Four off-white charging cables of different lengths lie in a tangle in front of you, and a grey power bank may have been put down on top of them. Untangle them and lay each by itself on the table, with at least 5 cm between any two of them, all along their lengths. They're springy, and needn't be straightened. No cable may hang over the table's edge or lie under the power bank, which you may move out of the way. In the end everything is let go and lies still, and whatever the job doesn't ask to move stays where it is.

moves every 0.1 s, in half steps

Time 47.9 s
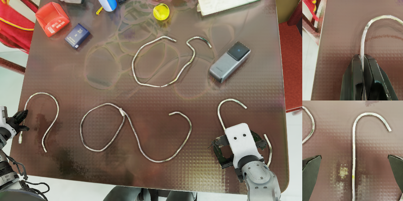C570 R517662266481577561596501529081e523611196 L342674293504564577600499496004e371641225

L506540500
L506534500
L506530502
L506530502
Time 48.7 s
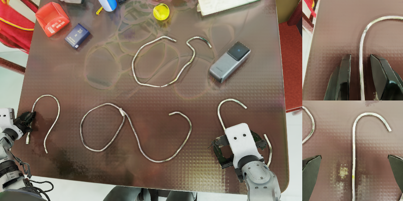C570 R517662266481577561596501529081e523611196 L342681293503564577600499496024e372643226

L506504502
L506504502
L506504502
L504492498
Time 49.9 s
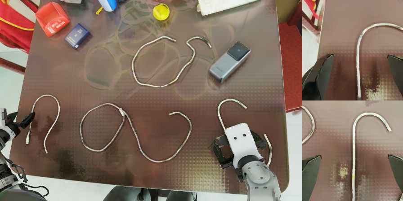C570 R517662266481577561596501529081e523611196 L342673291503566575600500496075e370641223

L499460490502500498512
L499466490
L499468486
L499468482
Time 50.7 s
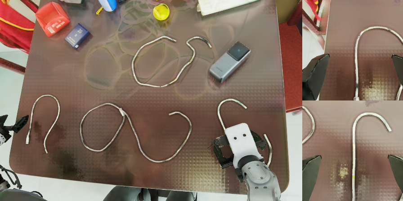C570 R517662266481577561596501529081e523611196 L342665287504565576600499496081e368639219

L498494498
L498494498
L498496498
hold
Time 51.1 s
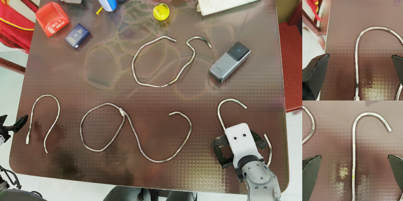C570 R517662266481577561596501529081e523611196 L342664287504565576600499496081e368639219

hold
hold
hold
hold
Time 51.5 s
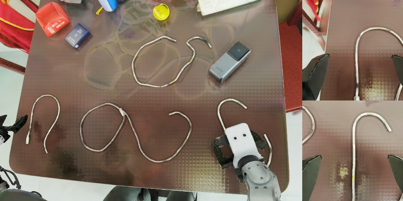C570 R517662266481577561596501529081e523611196 L342664287504565576600499496081e368639219

hold
hold
hold
hold
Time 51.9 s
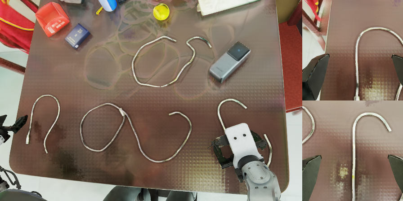C570 R517662266481577561596501529081e523611196 L342664287504565576600499496081e368639219

hold
hold
hold
hold
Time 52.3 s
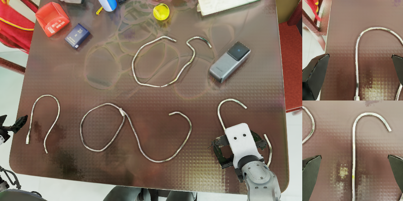C570 R517662266481577561596501529081e523611196 L342664287504565576600499496081e368639219

done
